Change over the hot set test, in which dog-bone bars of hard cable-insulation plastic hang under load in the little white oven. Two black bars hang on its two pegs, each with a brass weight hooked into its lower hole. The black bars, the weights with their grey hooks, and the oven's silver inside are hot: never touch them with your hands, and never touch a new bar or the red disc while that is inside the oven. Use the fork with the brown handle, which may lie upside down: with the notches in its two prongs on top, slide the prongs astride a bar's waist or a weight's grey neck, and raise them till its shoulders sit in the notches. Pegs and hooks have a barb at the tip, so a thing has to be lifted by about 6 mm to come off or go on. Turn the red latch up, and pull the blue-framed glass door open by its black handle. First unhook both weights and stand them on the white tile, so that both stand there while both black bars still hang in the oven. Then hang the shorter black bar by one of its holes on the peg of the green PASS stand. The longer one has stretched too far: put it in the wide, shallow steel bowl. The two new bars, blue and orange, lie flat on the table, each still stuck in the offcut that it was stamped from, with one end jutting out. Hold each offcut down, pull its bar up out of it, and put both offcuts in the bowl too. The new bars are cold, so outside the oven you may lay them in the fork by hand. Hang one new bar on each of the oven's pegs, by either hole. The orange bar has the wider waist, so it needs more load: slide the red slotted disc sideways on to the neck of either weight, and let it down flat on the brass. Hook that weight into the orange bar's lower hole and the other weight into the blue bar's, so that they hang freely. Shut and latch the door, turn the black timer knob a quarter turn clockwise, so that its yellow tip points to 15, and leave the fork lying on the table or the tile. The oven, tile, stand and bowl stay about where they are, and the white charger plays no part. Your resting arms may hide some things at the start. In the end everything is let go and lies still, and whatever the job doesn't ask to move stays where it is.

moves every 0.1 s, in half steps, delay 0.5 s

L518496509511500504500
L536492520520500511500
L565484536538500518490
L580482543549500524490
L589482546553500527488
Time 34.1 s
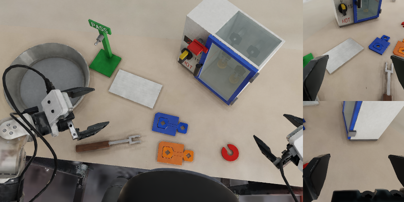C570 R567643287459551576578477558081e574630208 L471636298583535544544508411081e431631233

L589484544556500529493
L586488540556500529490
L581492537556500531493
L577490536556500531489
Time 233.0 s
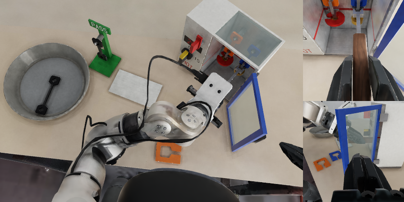C570 R565628273426509566567502574000e583601211 L540643309556554563574502432018e475630276

L496520503500502502490
L494520503
L496522501
L496516501
L496510501
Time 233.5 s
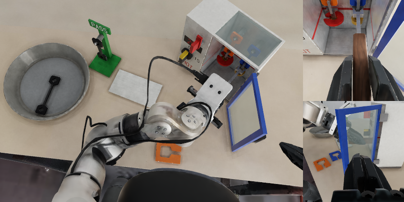C570 R565628273426509566567502574000e583601211 L540644309557553563573502432018e475631275

L496506501
L496506501
L496506499
L496506499
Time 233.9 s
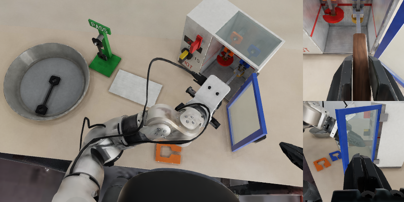C570 R565628273426509566567502574000e583601211 L540647309557553563573503431018e474631275

L498506498
hold
hold
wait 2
L495500495
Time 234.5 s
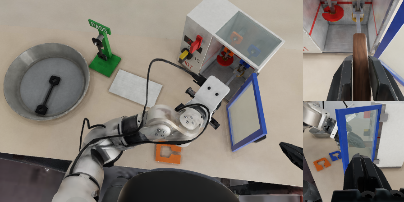C570 R565628273426509566567502574000e583601211 L540647309557554562573503431018e473632275

L490500488
L487498482
L486498480
L480498475
L475498470
L462502466497502496490
L450508468497504494490
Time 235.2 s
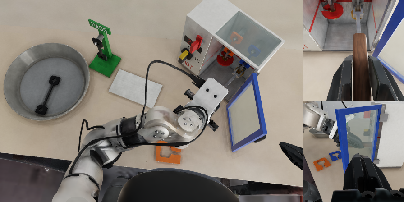C570 R565628273426509566567502574000e583601211 L539648308557554562573503431018e472633274

L416524472495506493490
L392536476494508491490
L368528486502506489490
L366512490508506488490
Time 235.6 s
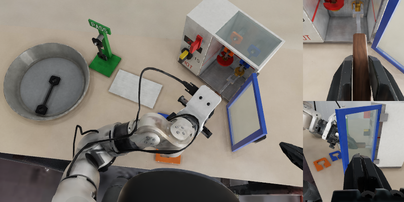C570 R565628273426509566567502574000e583601211 L534649304557554562573503431018e468635271

L365492491513512492490
L366478490517520493490
L366472490517532495490
L368468490517544493490
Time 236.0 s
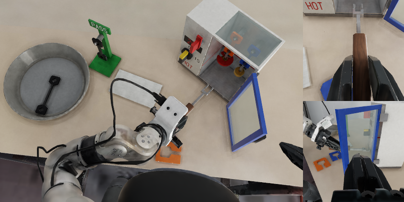C570 R565628273426509566567502574000e583601211 L519655299557557559572499430018e453637265

L390466498515544495490
L409468501515540495490e496474474
L440482504512528498490e499506484
L452504502506516501490
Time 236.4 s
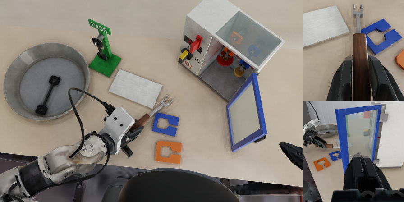C570 R565628273426509566567502574000e583601211 L489662293562558553567498426018e427621244

L474522500503508504490
L484534501
L491542495
L491544495
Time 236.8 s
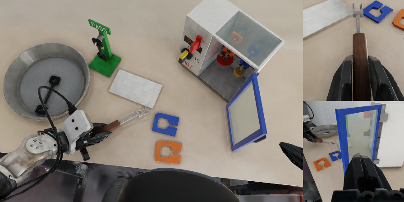C570 R565628273426509566567502574000e583601211 L471659290575553539547499412018e422608236

L491530495
L491516495
L491506497
L492502499
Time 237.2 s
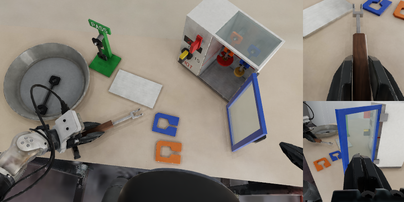C570 R565628273426509566567502574000e583601211 L468662291577552536541502409018e423612235

L492502499
L492502499
L494502499
L496500501
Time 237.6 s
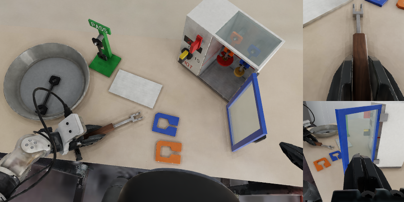C570 R565628273426509566567502574000e583601211 L467666290577553536541502409018e424616235

hold
hold
hold
L498498502500500500523
L500498502500500500523
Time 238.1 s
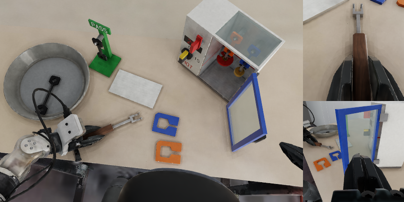C570 R565628273426509566567502574000e583601211 L467666290577553536541501409018e424615235

L500500500500500500518
hold
hold
hold
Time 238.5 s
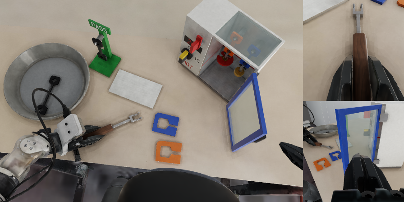C570 R565628273426509566567502574000e583601211 L467666290577553536542501409019e424615235

hold
hold
hold
hold
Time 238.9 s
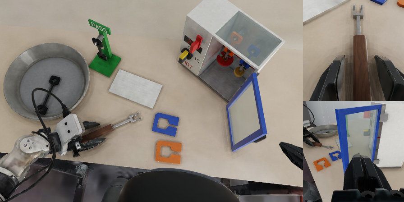C570 R565628273426509566567502574000e583601211 L466666290577553536542501409039e423614235

hold
L500480500
L500460500
L507448503
L514446510502500498500
L550462508500510502508
L584476502499518506508
L620494478496532511513
L633512449487538516509
L632522427484548525513
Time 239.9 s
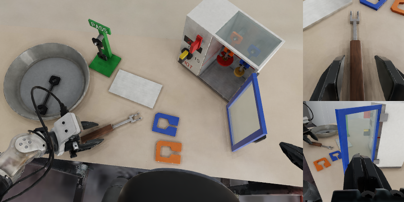C570 R565628273426509566567502574000e583601211 L466662289577555534541500409039e423610235

L623532414483552531509
L592534423486546535510
L567532440490540536506
L536528463495528531506
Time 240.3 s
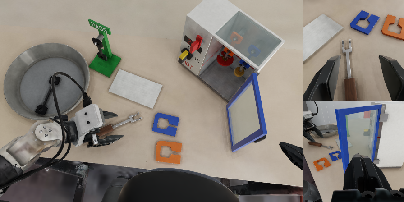C570 R565628273426509566567502574000e583601211 L483654290580555525527505404052e424609244

L526520475498520525500
L508516486498510514500
L501508496499504508500
L496506501
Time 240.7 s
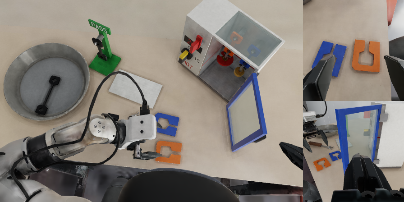C570 R565628273426509566567502574000e583601211 L507654280576565499497502400065e432620260

hold
hold
hold
hold
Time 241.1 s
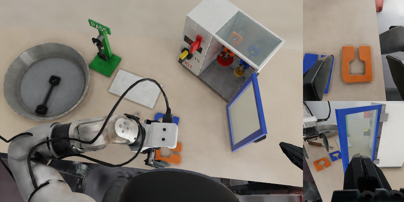C570 R565628273426509566567502574000e583601211 L512656276567573490485500401069e441622269

hold
hold
L500516502
L500530502500498500500
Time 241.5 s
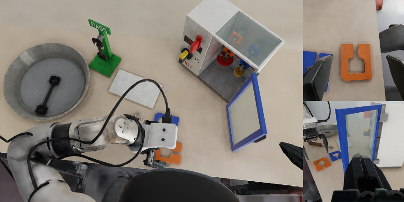C570 R565628273426509566567502574000e583601211 L512657276567574490485500401069e441622269

L501530504
L502526502
L502524502500498500500
L500524500
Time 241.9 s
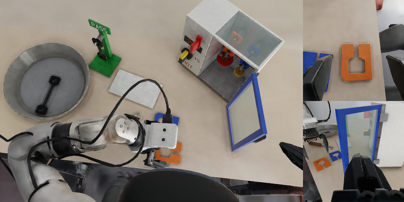C570 R565628273426509566567502574000e583601211 L512657276566574490485500401069e441622269

L500520500
L500518500
L500518500
L500518498
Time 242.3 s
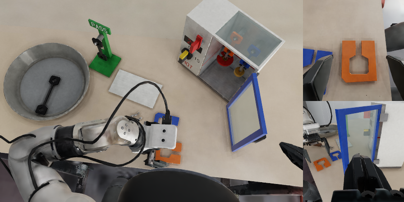C570 R565628273426509566567502574000e583601211 L512662276566574491486500401069e441624268

L502514498
L502508498
hold
hold
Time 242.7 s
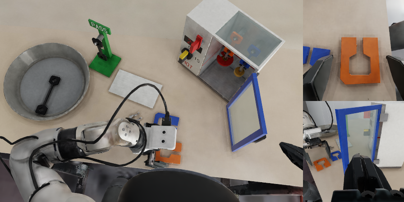C570 R565628273426509566567502574000e583601211 L512666277566575491487500401070e441625267

hold
hold
hold
hold
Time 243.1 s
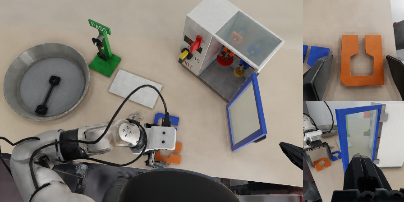C570 R565628273426509566567502574000e583601211 L512668277566575492488500401070e441626267

hold
hold
L500500498500500500460
L500500498500500500460
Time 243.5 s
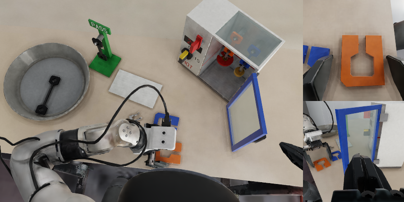C570 R565628273426509566567502574000e583601211 L512668277566574492488500401070e441626267

L498500498500500500460
L498500498500500500460
L498500500500500500460
L500500500500500500460
hold
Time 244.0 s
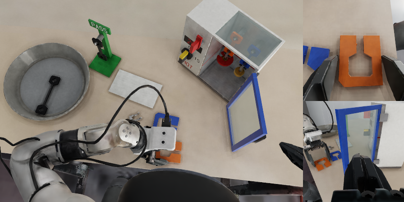C570 R565628273426509566567502574000e583601211 L512668277567574492488501401057e441626266

hold
hold
hold
L500490500
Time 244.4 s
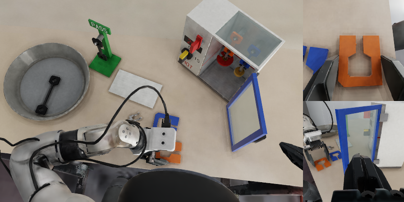C570 R565628273426509566567502574000e583601211 L512668277567574492487501401053e441626266

L500482498
L500464500
L504448501
L483448517502486498490
L463456531502474498490
L427460559502456498490
L410458576503448495490
L394456595505442493490
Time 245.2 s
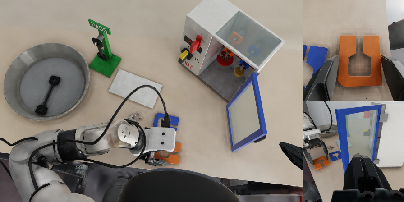C570 R565628273426509566567502574000e583601211 L511665276566575491487500401053e440625266

L396450603507442491490
L393452612507442491490
L392454614507444491490
L388462616507444493490
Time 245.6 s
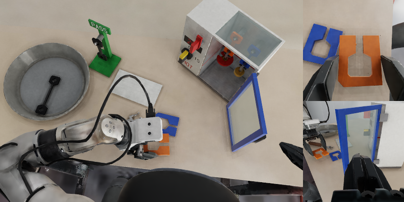C570 R565628273426509566567502574000e583601211 L504660280565576499501498400053e435621264

L379468614507442495490
L375478611506440497490
L371482609506438501490
L369494599505434503490
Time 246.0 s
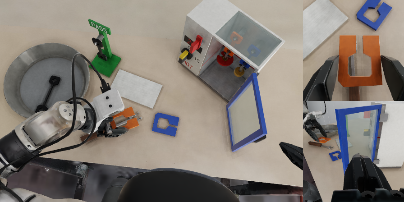C570 R565628273426509566567502574000e583601211 L480655297560576524540498408053e426610253

L366508584499432504490
L378510569501436504490
L387510562501438504490
L414516541501454504490
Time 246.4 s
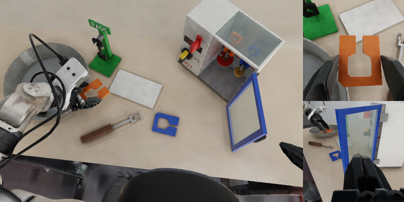C570 R565628273426509566567502574000e583601211 L460651315550574544568498427053e426609253

L438520529501466504490
L462532515503482506490
L482538511505492503490
L490534510505498503490
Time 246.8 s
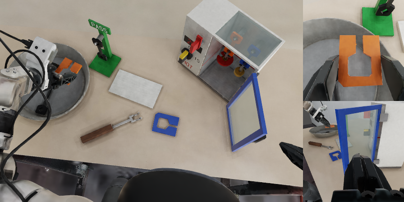C570 R565628273426509566567502574000e583601211 L440652329531574559590498456053e429611259

L491530508
L491514508
L493500507
L493494505
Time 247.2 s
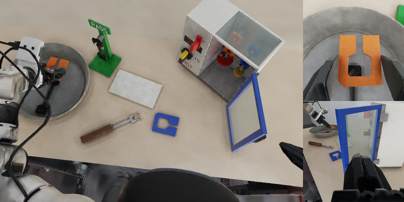C570 R565628273426509566567502574000e583601211 L432658333519576562596498472053e432614262

L497490507
L497492507
L497492507
L497492507
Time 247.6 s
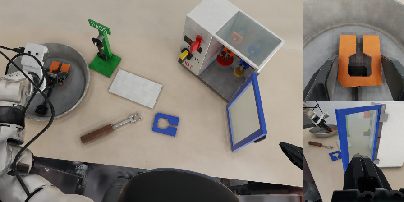C570 R565628273426509566567502574000e583601211 L431664333518576563596499473053e433617263

L499494504
L498496502
L500496502
hold
L500498502502500500514
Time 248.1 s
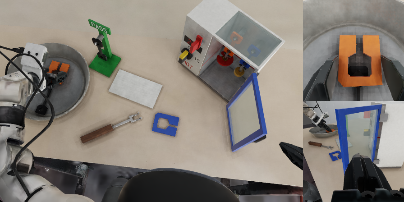C570 R565628273426509566567502574000e583601211 L430664333518576563596500473053e433617263

L500498502502500500513
L500498500502500500511
hold
hold
hold
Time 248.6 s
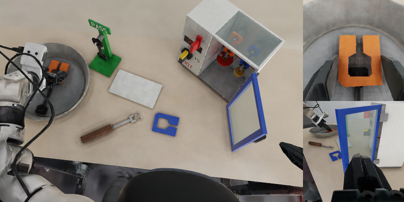C570 R565628273426509566567502574000e583601211 L430664334518575564596500473053e433617263

hold
hold
hold
hold
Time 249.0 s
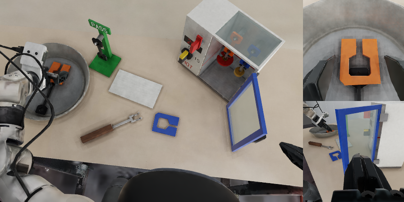C570 R565628273426509566567502574000e583601211 L430663334517575564596501473064e433617262

L500480500
L500460500
L504448499498502500500
L512444500
L533460488498518500500
L551474477496532503500
L574484469495550505500
L587492461493556507500
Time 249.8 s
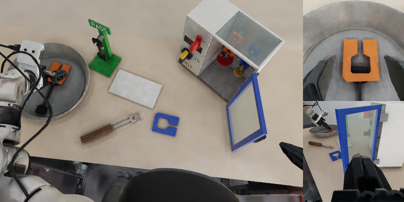C570 R565628273426509566567502574000e583601211 L430661333517575564596501473064e432616262

L594502454493562509500
L597502453496562511500
L601506450496562511500
L603508448494562511500
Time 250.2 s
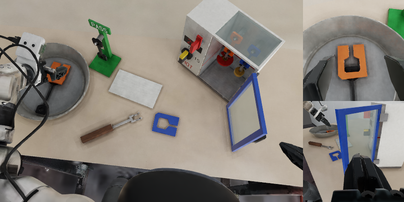C570 R565628273426509566567502574000e583601211 L435652332523575562593503462064e430611261

L605510448496562511500
L606514445496560511500
L612522440494560511500
L613524438494560511500
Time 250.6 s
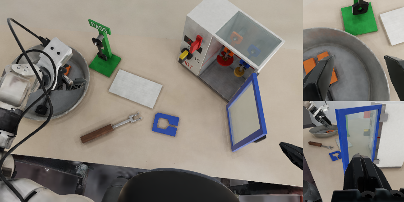C570 R565628273426509566567502574000e583601211 L452652324540579547573504432064e429609260

L613524436494560513505
L611524435494560513505
L607520437494558513500
L601520440496556513500
